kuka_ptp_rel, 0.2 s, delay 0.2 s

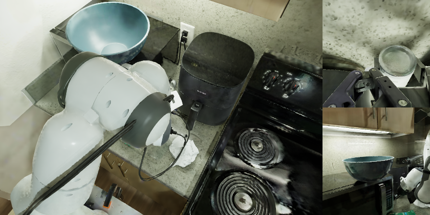R joints -16 31 7 -141 -29 206 14, 571 19 28, 53 18 -83, -15 98 12, 53. Camera 62 -237 900, 48 25 -84, 46 -89 0

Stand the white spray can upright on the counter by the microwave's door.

PTP_REL {A1 3.65, A2 -9.97, A3 -1.53, A4 -4.23, A5 3.07, A6 -11.09, A7 -1.48}
GRIP(12.9)
